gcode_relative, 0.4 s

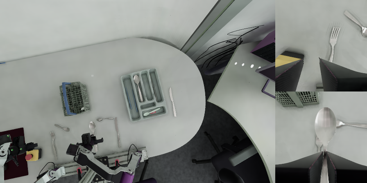R 209 -21 103, 34 1 -94, -1 -100 -1, 7. L 223 376 129, -9 0 -100, 7 -100 0, 25. Camera 348 -358 1094, 10 -2 -99, -20 -98 0

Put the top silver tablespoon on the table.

T1 G91 G1 X-10.4 Y44.1 Z-3.5 A0.1 B0.1 C-0.6 S0.0
T2 G91 G1 X0.0 Y0.0 Z0.0 A0.0 B0.0 C0.0 S25.8
